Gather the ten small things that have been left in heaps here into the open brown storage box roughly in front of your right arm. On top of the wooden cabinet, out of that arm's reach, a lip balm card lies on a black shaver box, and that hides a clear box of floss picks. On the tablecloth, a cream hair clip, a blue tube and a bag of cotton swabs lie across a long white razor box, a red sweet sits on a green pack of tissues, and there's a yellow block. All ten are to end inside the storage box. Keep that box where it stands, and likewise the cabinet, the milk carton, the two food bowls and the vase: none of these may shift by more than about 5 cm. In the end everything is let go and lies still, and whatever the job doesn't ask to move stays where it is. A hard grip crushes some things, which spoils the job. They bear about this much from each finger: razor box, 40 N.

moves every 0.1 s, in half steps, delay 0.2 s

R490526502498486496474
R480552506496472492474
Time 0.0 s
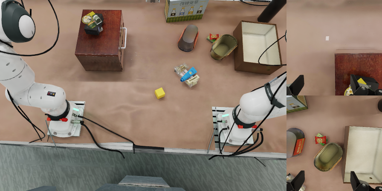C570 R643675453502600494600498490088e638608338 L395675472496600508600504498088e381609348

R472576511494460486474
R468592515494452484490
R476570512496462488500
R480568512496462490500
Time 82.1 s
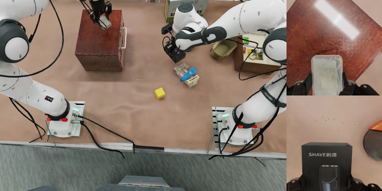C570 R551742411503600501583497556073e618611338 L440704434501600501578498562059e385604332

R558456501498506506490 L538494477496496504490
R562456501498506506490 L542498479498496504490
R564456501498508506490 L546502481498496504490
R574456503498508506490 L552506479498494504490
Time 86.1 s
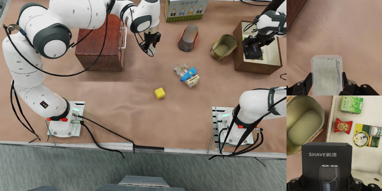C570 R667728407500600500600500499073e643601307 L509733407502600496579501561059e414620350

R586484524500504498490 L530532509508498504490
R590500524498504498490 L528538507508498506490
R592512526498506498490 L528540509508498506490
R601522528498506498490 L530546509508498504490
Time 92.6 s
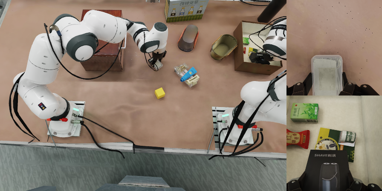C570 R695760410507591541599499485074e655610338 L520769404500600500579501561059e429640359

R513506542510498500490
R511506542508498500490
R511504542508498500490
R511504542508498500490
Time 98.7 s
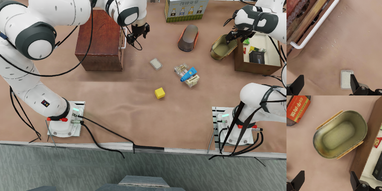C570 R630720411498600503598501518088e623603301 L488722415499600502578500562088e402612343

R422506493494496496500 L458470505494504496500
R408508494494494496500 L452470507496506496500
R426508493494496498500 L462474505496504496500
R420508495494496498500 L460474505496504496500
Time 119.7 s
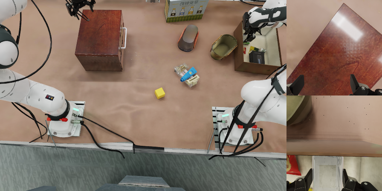C570 R683763454500600501514499599059e669628358 L416691435500600500580500561088e379602323

R500500494
R500500494
R500500496
hold
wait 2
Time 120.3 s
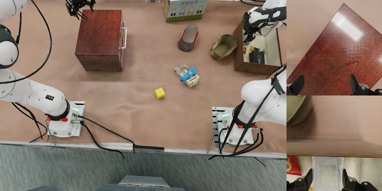C570 R683763453500600500514500599059e669628358 L416691435500600500580500561088e379602323

hold
R500498498500500500514
R500498498500500500513
R500498498500500500513
R500498498500500500509
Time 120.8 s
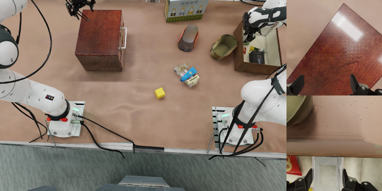C570 R683763453500600500514500599062e669628358 L416691435500600500580500561088e379602323

hold
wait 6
R500466498
R500432498
R488390492500494500500
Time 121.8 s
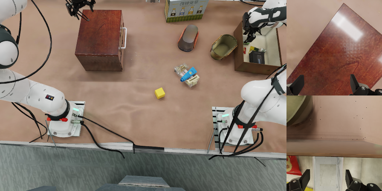C570 R683762453500600500514500599071e667626356 L416691435500600500580500561088e379602323

R474356486500488502500
R447348471500482504500
R429352455500478504500
R405380436500476504487
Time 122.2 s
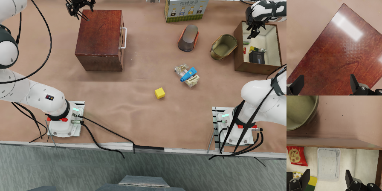C570 R681745454502600500511500599071e663620351 L416691435500600500580500561088e379602323

R389402422500474504487
R391434420500476504487
R403456424500480504500
R415470430500482504500
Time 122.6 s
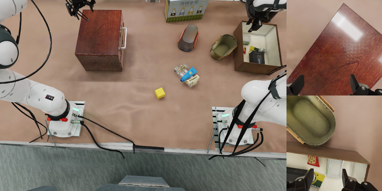C570 R666728447501600500499500600058e653611340 L416691435500600500580500561088e379602323

R439482447502486504500
R439484453502488504500
R431486455502486504500
R417486453502484504500
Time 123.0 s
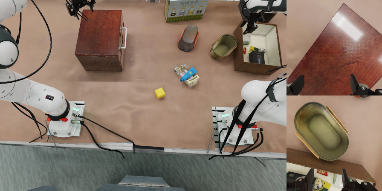C570 R655724438501600499492501600058e644606332 L416691435500600500580500561088e379602323

R429486461504486504500
R427486459504486502500
R427488457504486502500
R419490453504486504500
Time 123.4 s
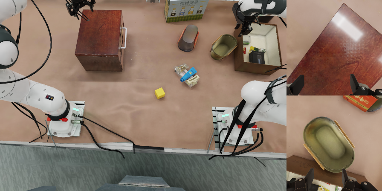C570 R644723433501600498486502599058e638604327 L416691435500600500580500561088e379602323

R433492463504488504500
R431492463504486502500
R427492461506486502500
R417492459506484504500
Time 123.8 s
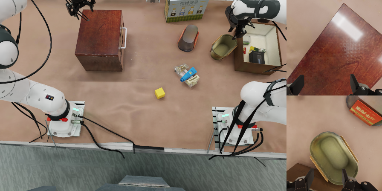C570 R633723427501600498480503598058e633603321 L416691435500600500580500561088e379602323

R431492465506488504500
R431492465506486504500
R429494465506486504500
R419496463506484504500
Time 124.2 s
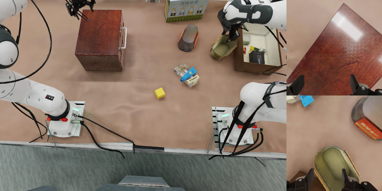C570 R621722421501600498473503596058e628602315 L416691435500600500580500561088e379602323

R433496471506488504500
R429498471506488504500
R425498469506488504500
R415502468506486504500
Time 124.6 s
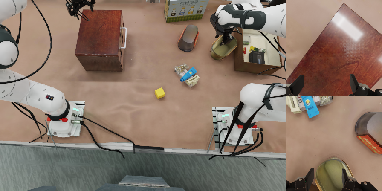C570 R611723416501600498468503595058e626602312 L416691435500600500580500561088e379602323

R430500473506490504500
R428502473506490504500
R426504473506490504500
R415508472506490504500
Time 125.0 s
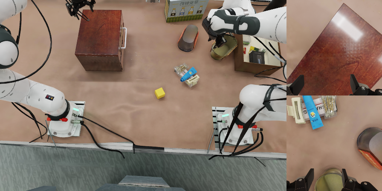C570 R601723411502600497461503592058e624602309 L416691435500600500580500561088e379602323

R430506477506494504500
R426512475506492504500
R424518475506492506500
R414522474506490506500
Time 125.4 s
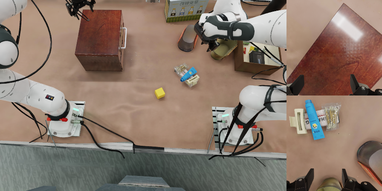C570 R590725406502600498455503589058e623603307 L416691435500600500580500561088e379602323

R426520479504492506500
R424532479502492506500
R424544483502490508500
R420554483502490508500
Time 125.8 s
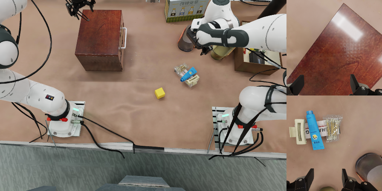C570 R580727401503600499450502587058e622603307 L416691435500600500580500561088e379602323

R430550487500490508500
R442554493498492508500
R456552499498492508500
R464550505500494508500
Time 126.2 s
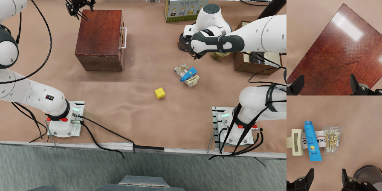C570 R572734397503600500446501584058e623603312 L416691435500600500580500561088e379602323

R466548505500496508500
R468542503500496508500
R470534503500496506500
R472528503500496506500
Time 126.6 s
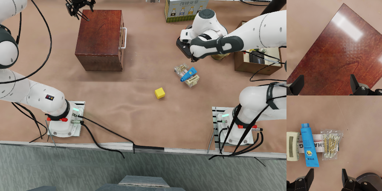C570 R570740397503600500443502582058e624603319 L416691435500600500580500561088e379602323

R472526503500498506500
R470524503500498508500
R468524503500498508500
R470518503500498508500
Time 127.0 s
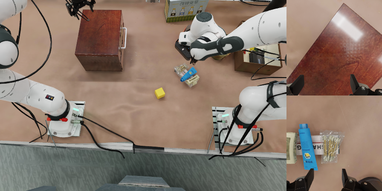C570 R569743397503600500442502581058e626604324 L416691435500600500580500561088e379602323

R474514504500500508500
R476508504500500508500
R478504506500500506500
R478504508502500506500
